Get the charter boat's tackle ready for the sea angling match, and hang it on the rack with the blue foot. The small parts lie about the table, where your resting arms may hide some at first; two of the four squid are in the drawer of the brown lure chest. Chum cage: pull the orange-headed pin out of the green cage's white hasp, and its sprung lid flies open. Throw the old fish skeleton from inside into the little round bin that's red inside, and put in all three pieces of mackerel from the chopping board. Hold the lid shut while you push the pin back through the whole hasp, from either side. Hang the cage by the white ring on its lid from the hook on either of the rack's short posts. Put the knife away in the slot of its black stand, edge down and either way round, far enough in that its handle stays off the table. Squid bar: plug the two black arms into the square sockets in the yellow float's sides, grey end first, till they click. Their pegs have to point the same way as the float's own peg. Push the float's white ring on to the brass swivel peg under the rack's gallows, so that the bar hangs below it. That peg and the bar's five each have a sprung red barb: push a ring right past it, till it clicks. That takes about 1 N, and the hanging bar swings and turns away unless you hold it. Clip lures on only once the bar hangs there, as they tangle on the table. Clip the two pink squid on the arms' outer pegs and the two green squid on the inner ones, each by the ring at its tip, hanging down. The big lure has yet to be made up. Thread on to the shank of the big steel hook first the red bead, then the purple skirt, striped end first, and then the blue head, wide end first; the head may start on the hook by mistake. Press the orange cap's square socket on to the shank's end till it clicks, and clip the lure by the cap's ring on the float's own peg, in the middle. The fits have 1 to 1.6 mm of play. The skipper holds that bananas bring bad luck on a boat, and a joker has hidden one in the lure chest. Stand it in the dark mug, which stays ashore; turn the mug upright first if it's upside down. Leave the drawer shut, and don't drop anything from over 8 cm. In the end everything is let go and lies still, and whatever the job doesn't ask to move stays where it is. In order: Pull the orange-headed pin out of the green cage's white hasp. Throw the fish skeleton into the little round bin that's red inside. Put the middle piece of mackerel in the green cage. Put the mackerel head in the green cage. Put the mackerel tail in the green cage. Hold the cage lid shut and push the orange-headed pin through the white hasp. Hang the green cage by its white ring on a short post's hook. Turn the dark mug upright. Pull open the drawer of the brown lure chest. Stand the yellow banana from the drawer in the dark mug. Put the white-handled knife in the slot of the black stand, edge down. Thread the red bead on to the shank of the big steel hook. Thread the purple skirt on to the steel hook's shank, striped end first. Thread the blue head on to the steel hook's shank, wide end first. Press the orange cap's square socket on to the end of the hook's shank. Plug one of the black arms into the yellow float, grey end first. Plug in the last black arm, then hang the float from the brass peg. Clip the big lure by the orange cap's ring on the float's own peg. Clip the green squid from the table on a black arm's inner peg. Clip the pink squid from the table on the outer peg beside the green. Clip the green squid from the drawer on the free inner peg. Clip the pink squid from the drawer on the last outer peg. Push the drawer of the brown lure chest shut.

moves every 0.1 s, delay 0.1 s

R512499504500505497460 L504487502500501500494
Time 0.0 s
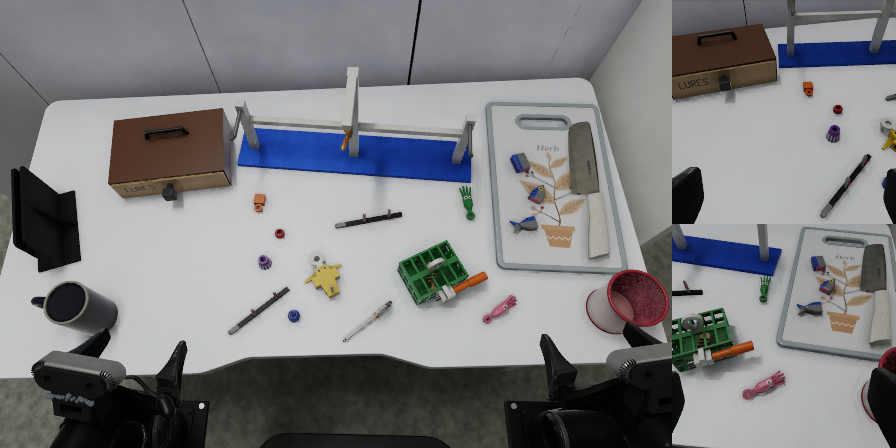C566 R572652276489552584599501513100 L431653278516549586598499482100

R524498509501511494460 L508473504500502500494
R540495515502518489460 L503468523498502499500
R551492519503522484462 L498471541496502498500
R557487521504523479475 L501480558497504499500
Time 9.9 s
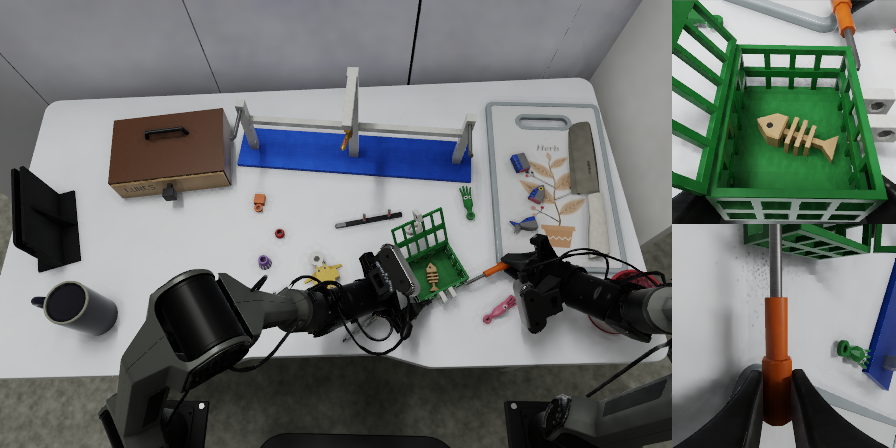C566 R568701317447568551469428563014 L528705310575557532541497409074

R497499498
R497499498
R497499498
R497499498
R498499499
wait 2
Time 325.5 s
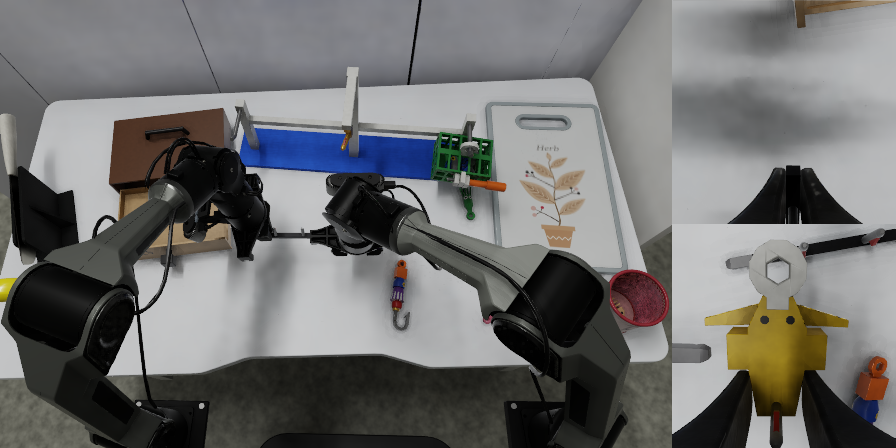C566 R500689322499598519600500502026 L460691328516599501502499600007

R501497501 L503502502
R500498500 L503502502
R500498500 L503502502
R501497501 L503502502
R500498500 L503502502
R501498501 L503501502
R501497501 L502500502
R500497501 L501500501
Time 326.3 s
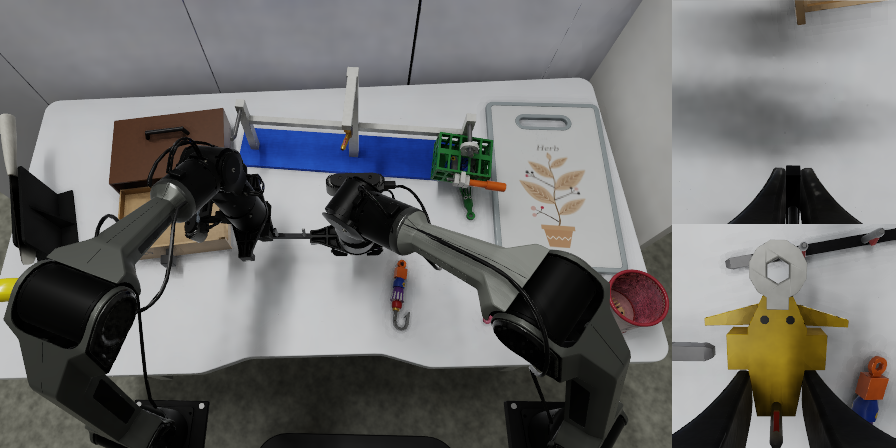C566 R500689322499598519600500502026 L461691328516599500502499600007

R500498501
R500498500
R500498500
R500498501
R500498501
R500498500
R500498501
R500498501
R500498500
R501498501
R500498501
R500497501
R500498501
R500498501 L502500501
R500498500 L503500501
R500498501 L504500501
R500498501 L505500501
R500498500 L507499501
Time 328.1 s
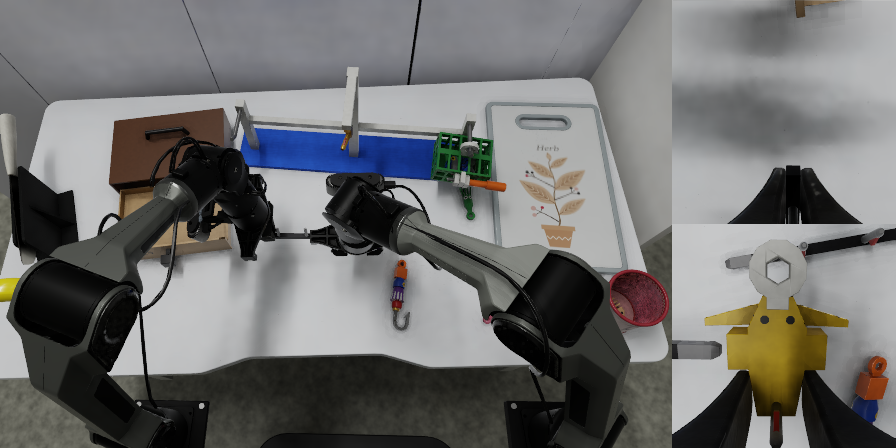C566 R500689322499598519600500502026 L462691328516599500502500600007

R500498500 L508499502
R500498501 L510499502
R500498501 L511499501
R499498501 L513499501
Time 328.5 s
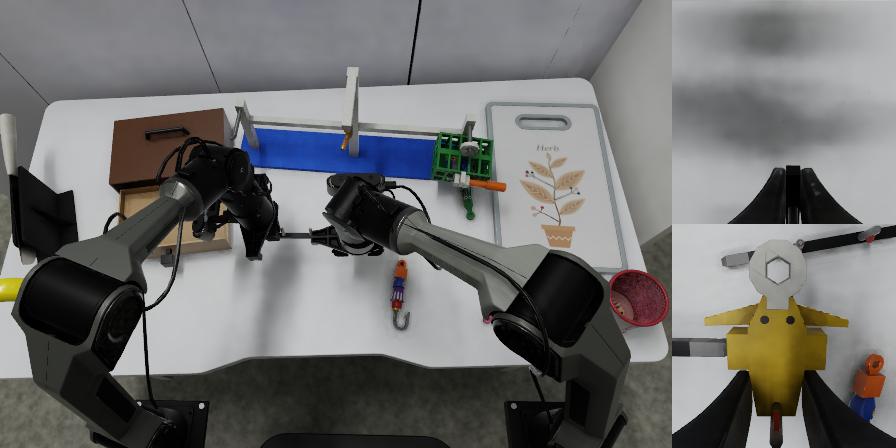C566 R501689322501598518600499501026 L464691328516599500502499600007

R498497502 L514499500
R498497502 L509500500
R498497502 L504500500
R498497502 L502501501
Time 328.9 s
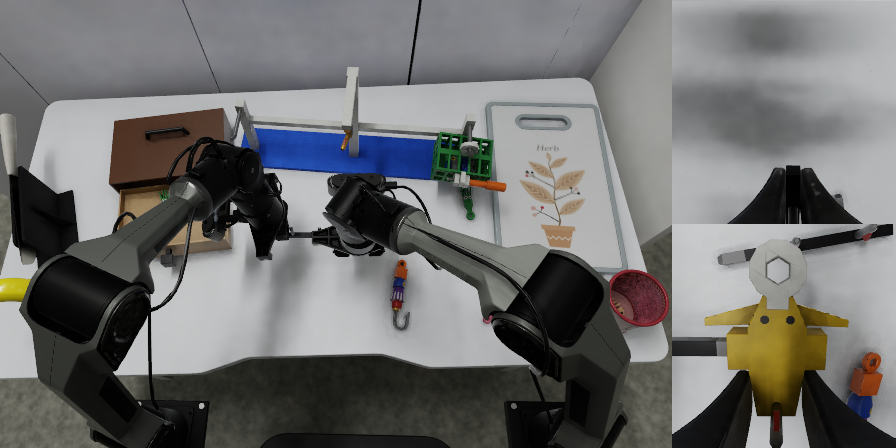C566 R501689322501598518600499501026 L468691328517599500502499600007

R498497502
R498497502
R498497502
R498497502
R498497502
R498498501
R497498501
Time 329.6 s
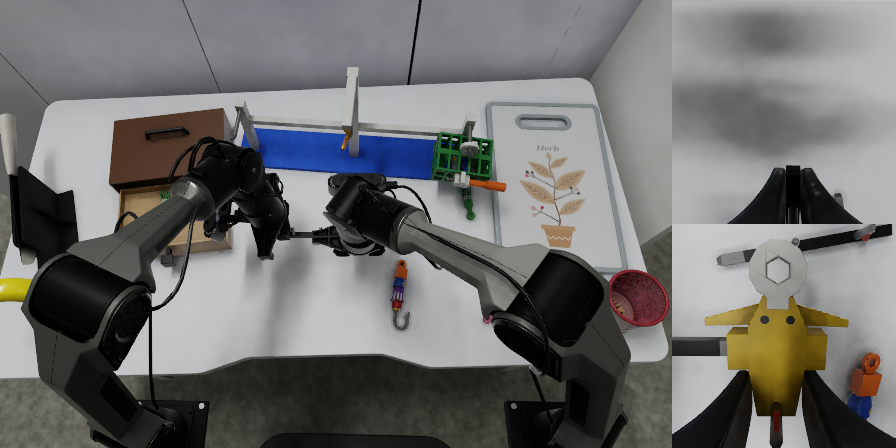C566 R501689322501598518600499501026 L468691328517599500502499600007

R498498501
R498498501
R498498501
R498498501
R498498501
R498498501
R498498500
R498498501
R498498501
R498498500
R498498500
R498498501
R498498500
R498498500
R498498501
R494498502502499502490 L503500500500500499494
R489498504502498504490 L507500500501501498494
R487497504503498505490 L508500501501501497494
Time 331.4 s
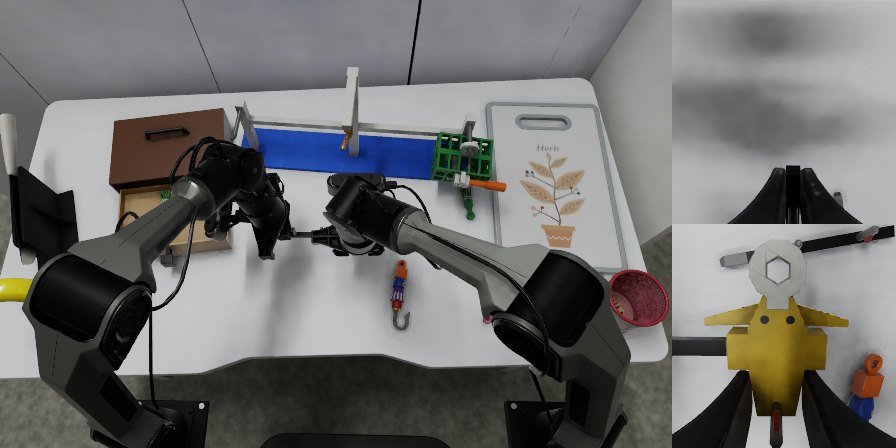C566 R501689322500598519600500502026 L468691329517599500502499600007

R485495505504498506490 L509499501501501497494
R485496505503498506490 L509499501501501497494
R486496504503498505490 L509499500
R486496504503498505490 L509499500
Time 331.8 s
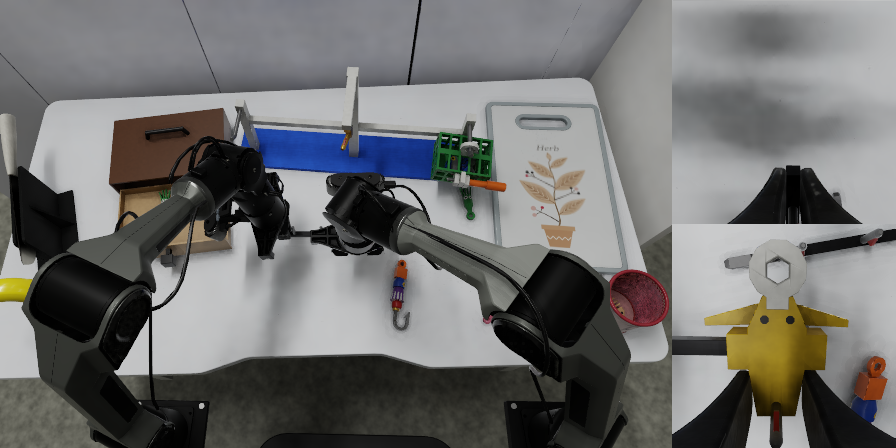C566 R500689322499598519600500502026 L468691329517599501502499600007

R486496504503498505490 L509500500
R495498502501500502490 L505501498500500499494
R504501499499501498490 L501502497499500500494
R503500499 L501502497
R502500500 L502501497
L502501497
L502502497
L502502497
L502501497
L502501497
L502501497
L502501497
L502501497
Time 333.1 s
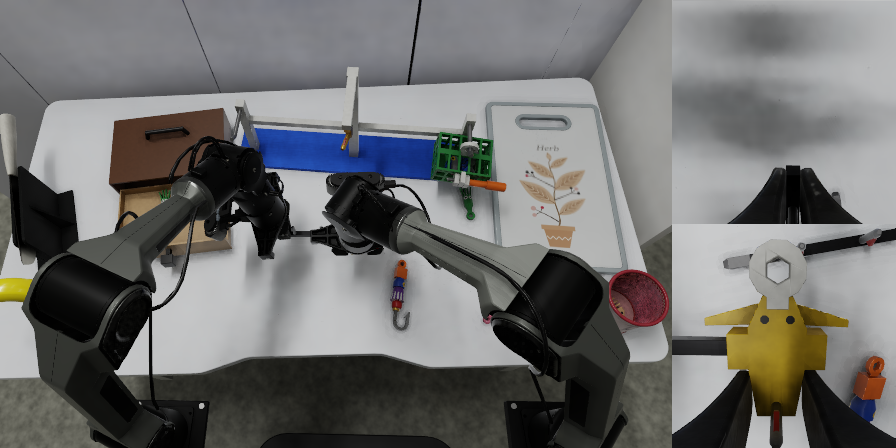C566 R500689322500598519600500502026 L468691329517599501502499600007

L502501497
L501501498
L501501498
L501501498
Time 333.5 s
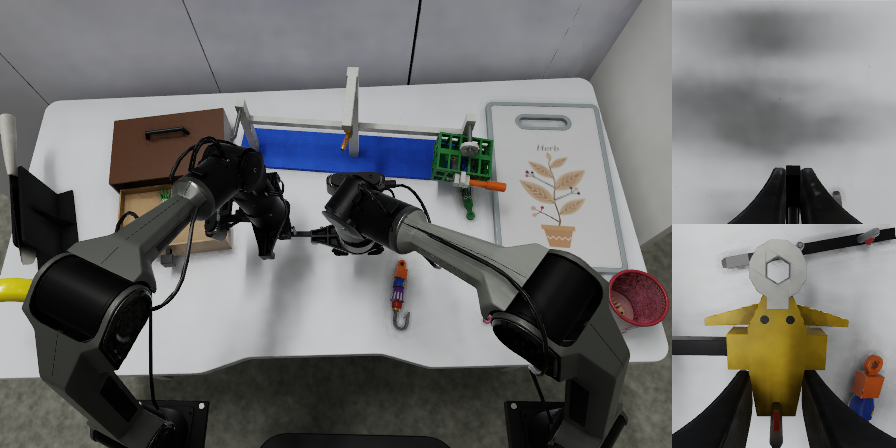C566 R501689322501598518600499502026 L469691329517598501502499600007

L501501498
L500501498
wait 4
R500500500500500501518 L495499498504507503494
R500500500500500501518 L491497497508514507494
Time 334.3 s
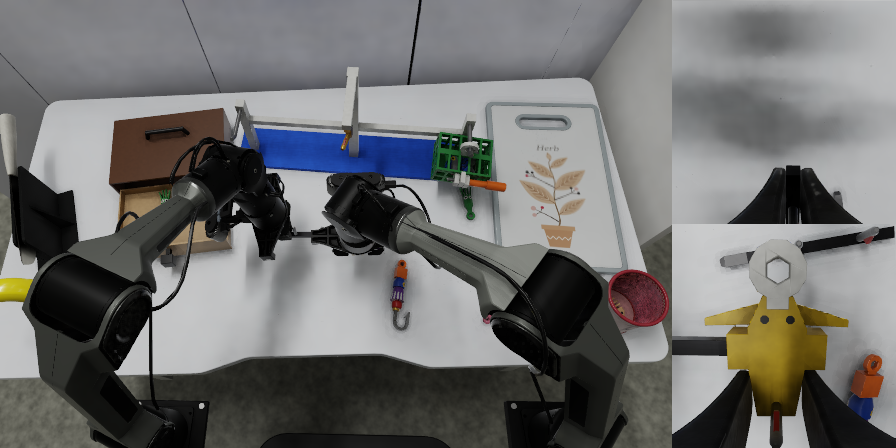C566 R501689322501598518600499502029 L469692329517598501502499600007

R500500500500500500514 L483494494514524512494
L478487493519533516494
R500492497 L473480495522536517494
R501485495 L471474497524536517494
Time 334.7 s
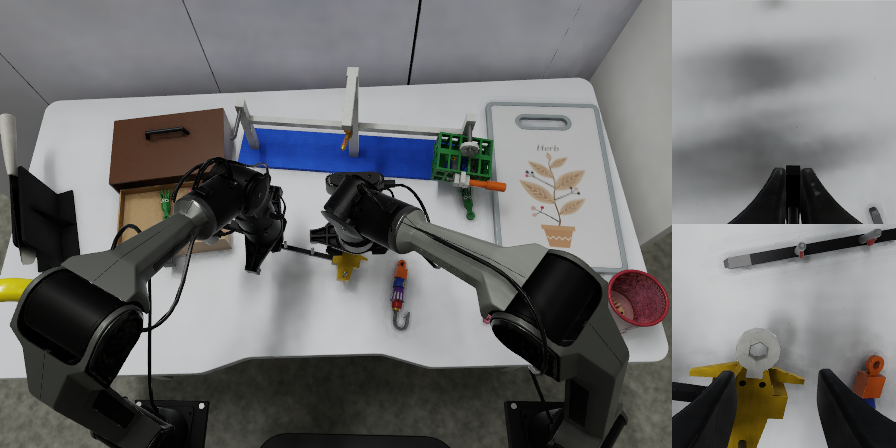C566 R500688322500598519600500502043 L462691324503599511534489594007

R507478491500497500481 L467467494524536517494
R512475487499493499481 L464462492524537517494
R527488479499478498490 L462458490524537517494
R541505473498466496500 L461457489524537517494
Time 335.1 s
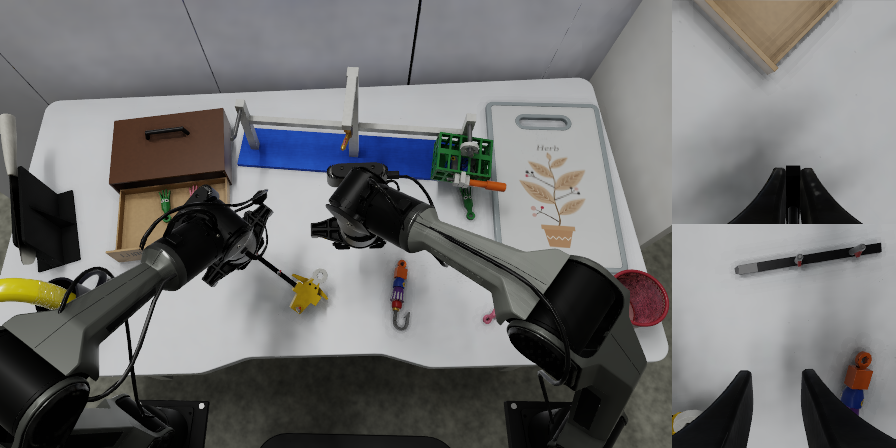C566 R503680321497598521600501510024 L451682319494594534571479568007

R538518482498454496500 L461456488523536517494
R528521497499449498500 L462455487523536518494
R517521510499444499500 L461454487524536518494
R512522515500443499500 L460454487524536518494
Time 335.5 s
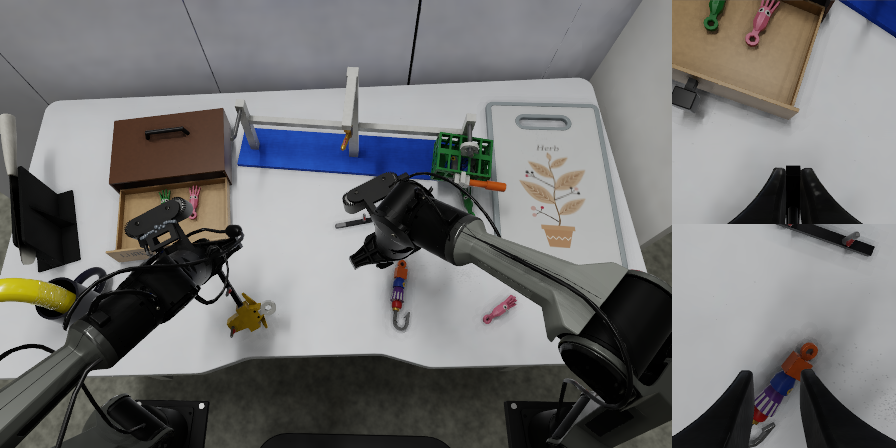C566 R515684319491598516580498560024 L438669313498582557594483529007

R508522518500442499500 L465459489521531517494
R507526519499443498500 L472465491518527515494
R500524528498447498500 L482473494514520510494
R492520538499451499500 L488477496512515507494
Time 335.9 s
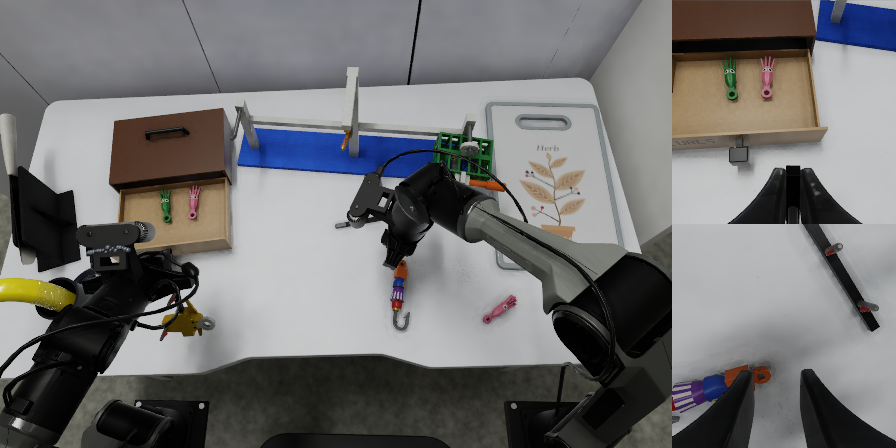C566 R517690328484598508527497596024 L428660309506572569600496496007

R488516537498461499500 L494482499509509504494
R488514531497469499500 L498486501507504502494
R491512521496479499500 L499488502505501501494
R494510513496485499500 L498489503505500501494
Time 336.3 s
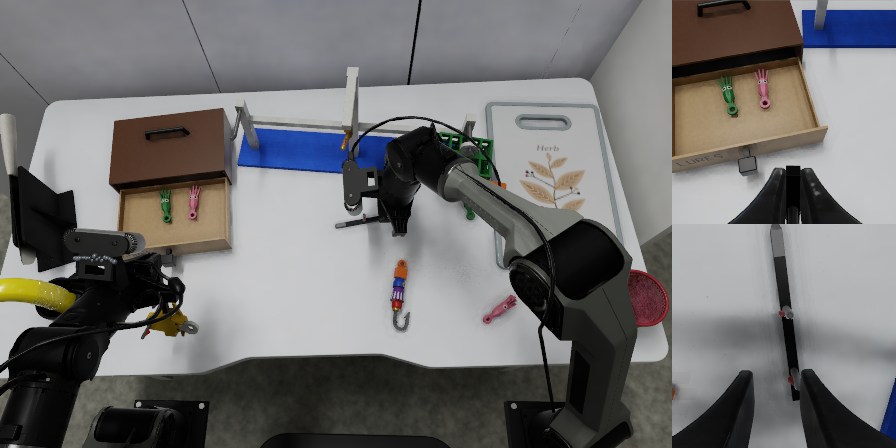C566 R513694342482598503489495599024 L427659308510570571599499488007

R497508503496492499500 L498489503505500501494
R499507497496496500500 L498489503505500501494
R501506494496499500500 L498489503505500501494
R501506494496500500500 L498489503505500501494
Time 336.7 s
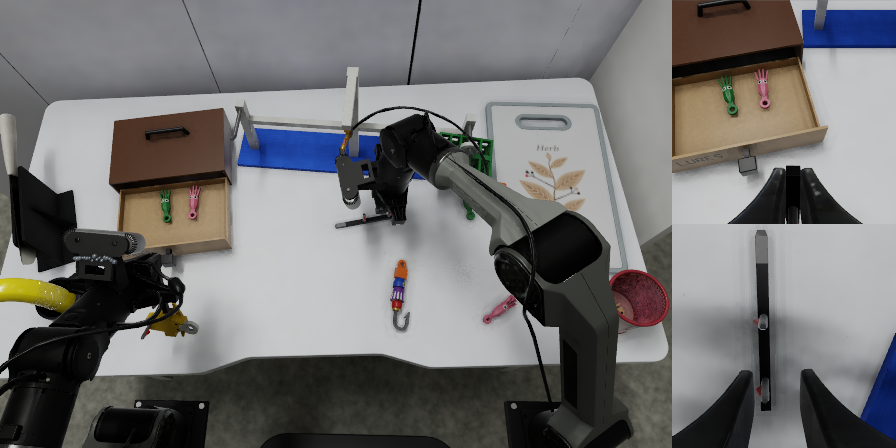C566 R512694345482598502482495598024 L427659308510570571599499488007

R501506494496500500500 L498489503505500501494
R501506494496500500500 L498489503505499500494
R501507494496500500500 L498489503505499500494
R501507494496500500500 L498490503504499500494
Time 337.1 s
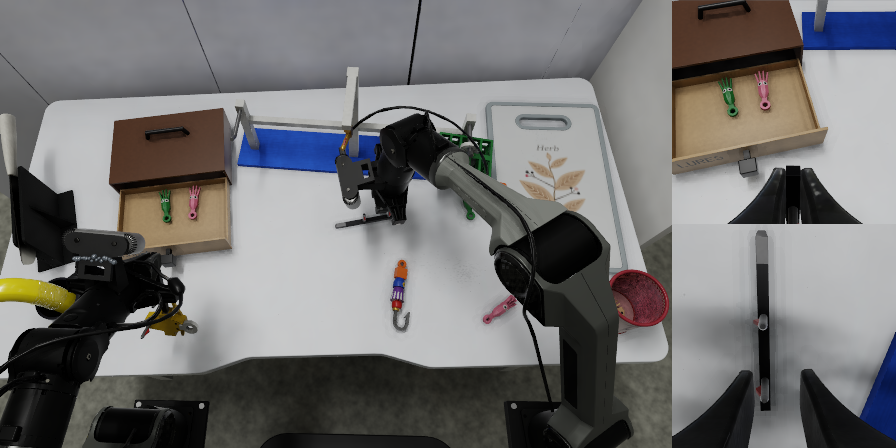C566 R512694345482598502481495598024 L427658308510569572599499488007

R501507494496500500500 L498491502503500501494
R501506494496500500500 L498491502503500501494
R501506494496500500500 L498491502503500500494
R501505495497500500500 L498491502503500500494
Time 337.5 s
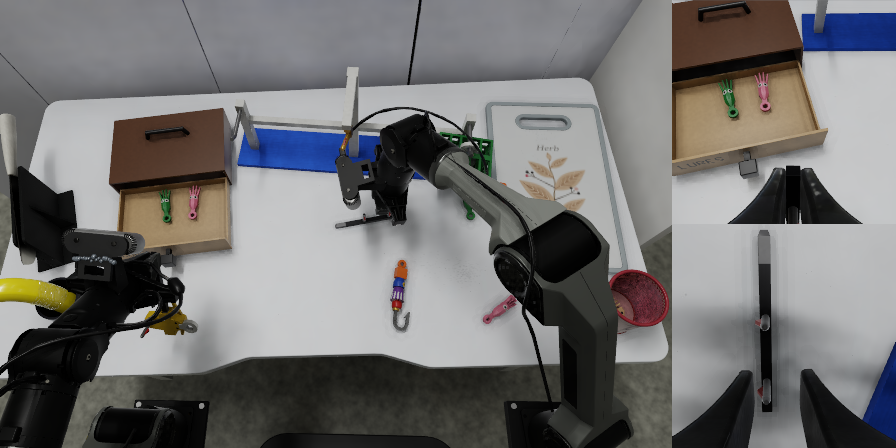C566 R512695345482598501481496598024 L427658308510569572599499487007

R501504495 L499492502503499500494
R501504496 L499491502503499500494
R501504496 L499491502503499500494
R501504496 L498491502503500501494
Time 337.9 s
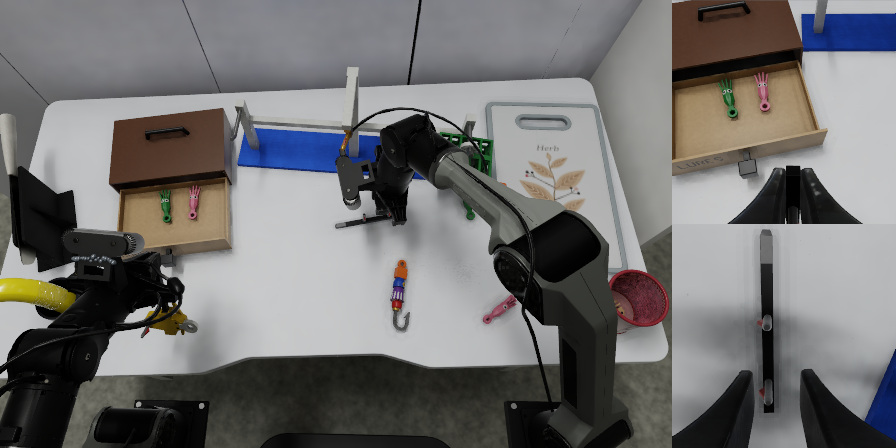C566 R512695344482598500481496598024 L427658308510569572599499488007

R501504495 L498491502503499500494
R501504496 L498491502503499500494
R501504496 L498491502503499501494
R501504496 L498492502503500501494
R501504496 L498491502503500500494
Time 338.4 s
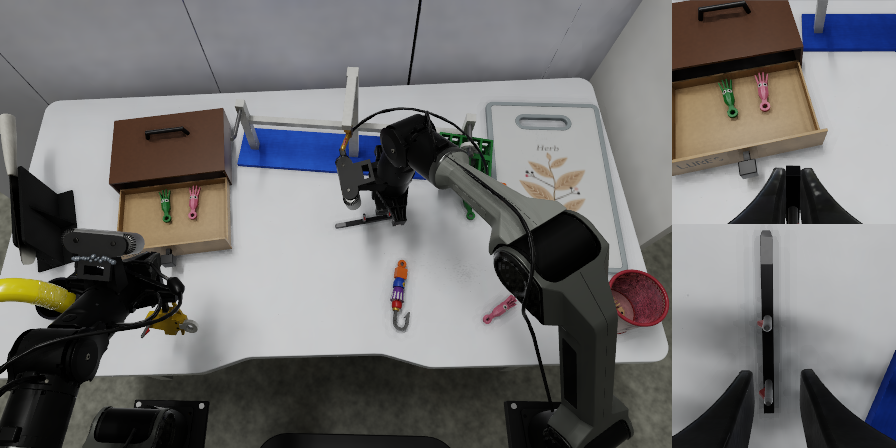C566 R512695344482598500481496598024 L427658308510569572599499488007

R501504496 L498491502503500501494
R501503496 L499492502503500500494
R501503497 L499492502503499500494
R501502498 L499491502503499500494
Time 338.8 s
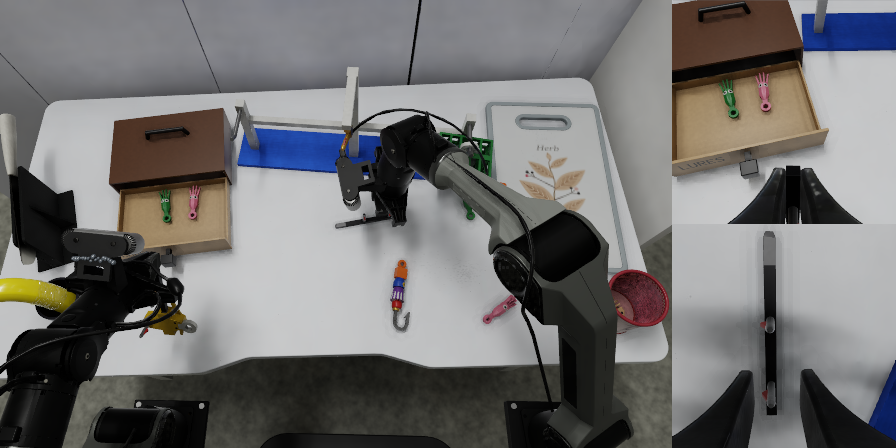C566 R512695344482598499481497598024 L427658308510569572599499487007

R501501498 L498491502503499500494
R501501499 L498491502503499500494
R501501498 L498491502503499501494
R500510498 L498491502503500501494
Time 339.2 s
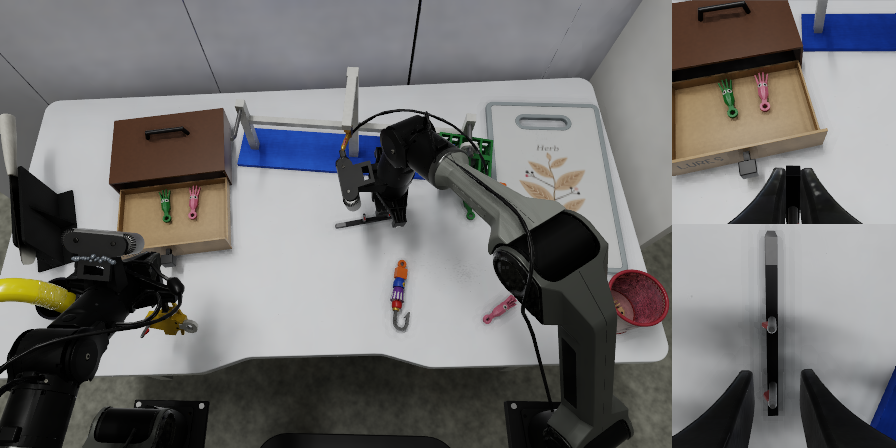C566 R512695344482598499481497598024 L427658308510569572599499488007

R499518498 L498491502503500500494
R497525499499500500500 L498491502503500501494
R495528501 L499491502503499500494
R495523502 L499491502503499500494
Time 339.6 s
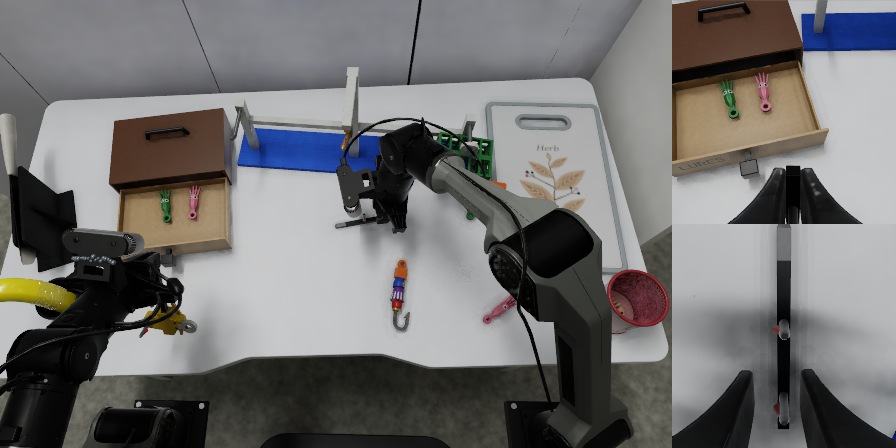C566 R512701342483598496481501598024 L427658308510569572599499487007

R495518502 L499491502503499500494
R495510502 L499491502503500500494
R496504502 L499492502503500500494
R497501502 L498492502503500501494
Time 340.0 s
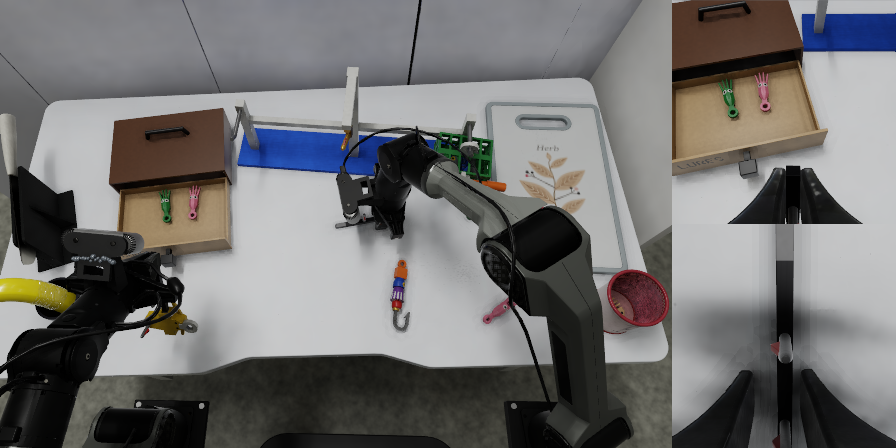C566 R512707342483598496482501598024 L427658308510569572599499487007

R497500502 L498491502503499501494
R497500502501500501476 L498491502503499500494
R497500502501500501476 L498491502503499500494
R497500502501500501490 L498492502503499501494
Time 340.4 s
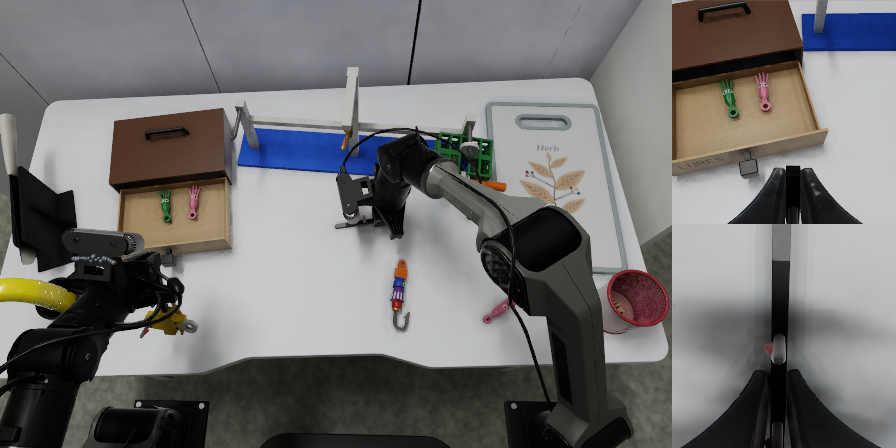C566 R512707342483598496482501598008 L427658308510569572599499487007

R497500502501500501493 L499491502503499500494
R497500502502500501493 L499491502503499500494
R497500502502500501493 L499491502503500500494
R497500502 L499491502503500500494
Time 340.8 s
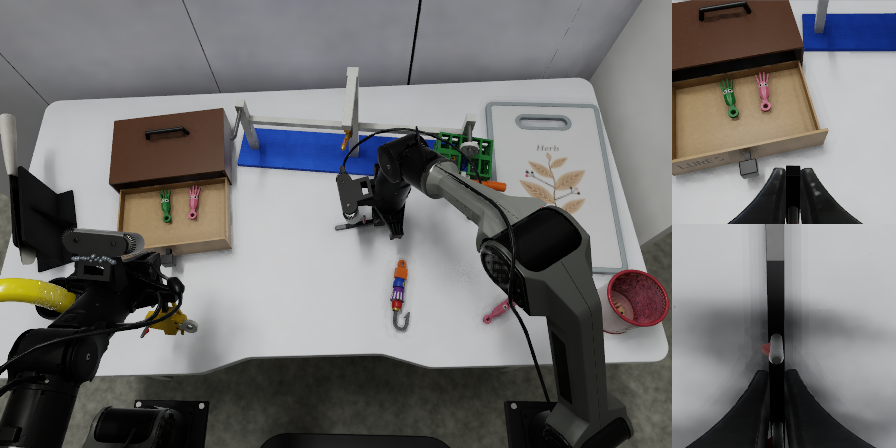C566 R512707342483598496482501598007 L427658308510569572599499488007

R498500502 L498491502503500501494
R498497502 L498491502503499500494
R499493502 L498491502503499500494
R499494502 L498491502503499500494
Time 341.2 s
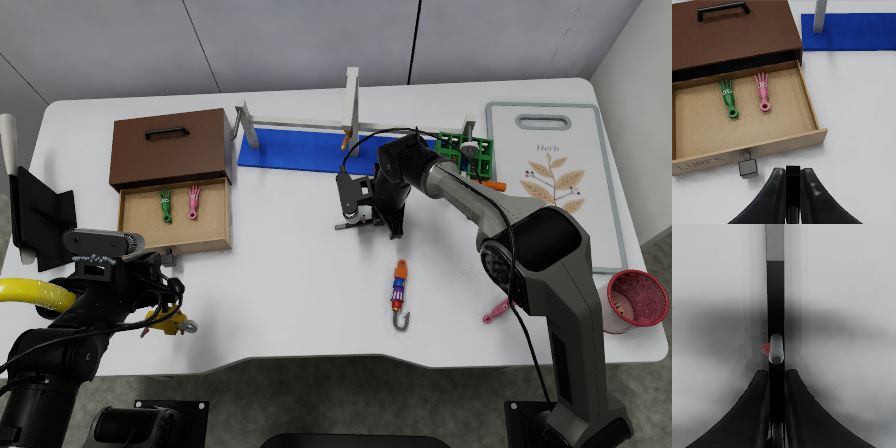C566 R512707342483598496482501598007 L427658308510569572599499487007

R499494501 L498491502503499500494
R499494501 L498491502503500500494
R499494501 L498491502503500500494
R499494502 L499491502503500501494
R499494502 L499492502503499500494
R499495501 L499492502503499500494
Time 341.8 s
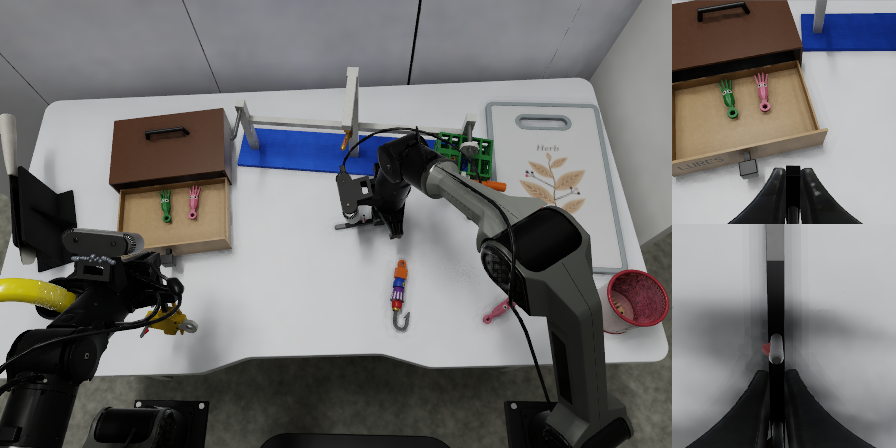C566 R512707342482598496482500598007 L427658308510569572599499487007

R499495501 L498491502503499500494
R499495501 L499491502503499500494
R499495501 L499491502503500501494
R499495501 L499492502503500501494
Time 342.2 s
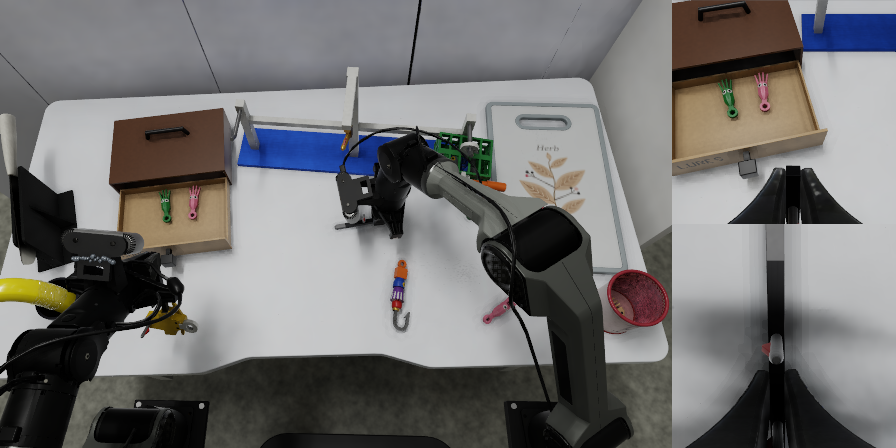C566 R511706343482598497482500598007 L427658308510569572599499488007

R499496501 L498492502503500501494
L498491502503499500494
L498491502503499500494
L498491502503499501494
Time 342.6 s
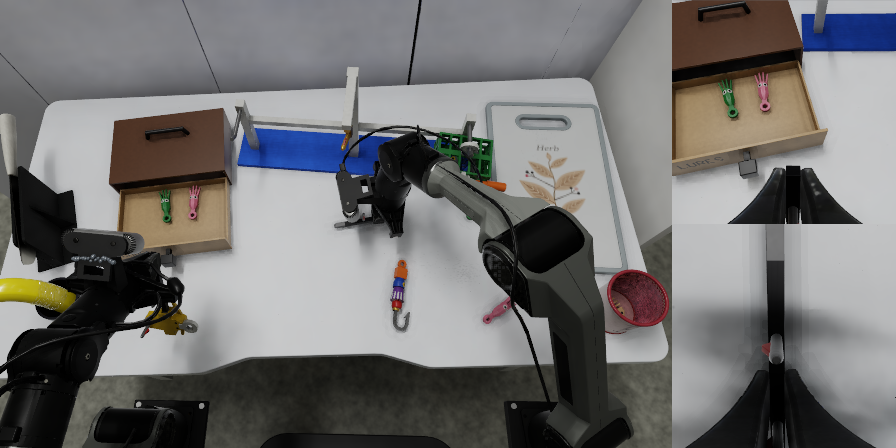C566 R511706343482598497482499598007 L427658308510569572599499487007

L498492502503500501494
L499491502503500500494
L498491502503500501494
L499491502503499500494
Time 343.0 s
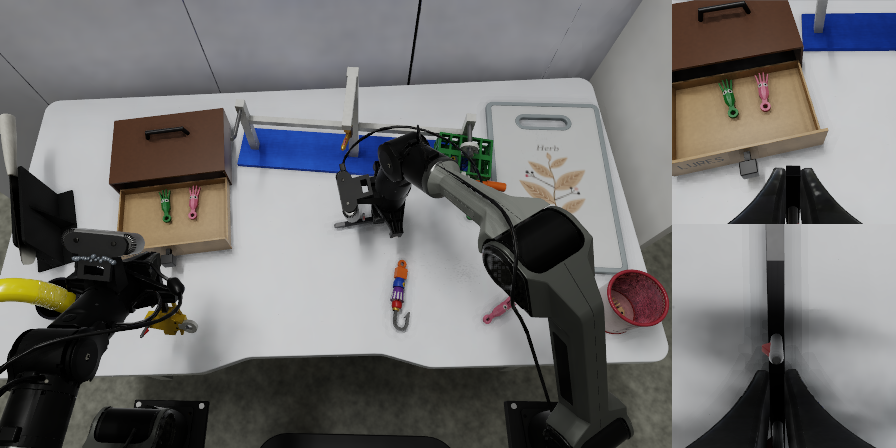C566 R511706343482598497482499598007 L427658308510569572599499487007

L499491502503499500494
L498492502503499500494
L498491502503500500494
L498491502503500501494
